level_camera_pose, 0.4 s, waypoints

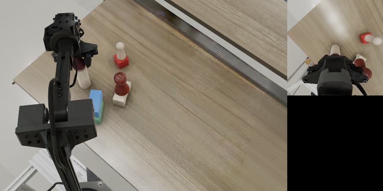R -153 723 425, -2 100 2, 97 1 22, 32. Camera 833, 0 91 42, 100 0 0
R462681356498600502597501522032

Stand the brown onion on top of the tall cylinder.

R462682356498600501598501522025
